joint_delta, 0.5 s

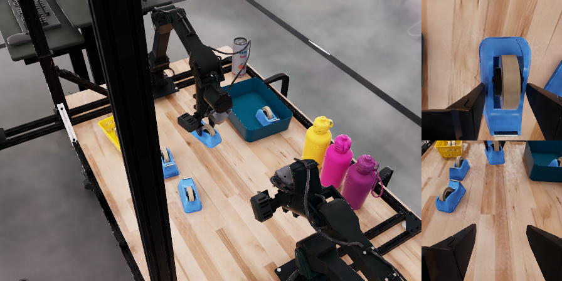R joints -1 14 20 -40 -1 -1, 5 -257 155, 1 83 -56, 100 0 1, 51. L joints 0 116 96 -69 -1 -12, -2 71 106, 0 0 -100, -98 -21 0, 44. Camera -449 -754 981, 35 62 -70, 87 -49 0

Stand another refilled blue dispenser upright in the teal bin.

R500500500500500500501 L702514581438494831490
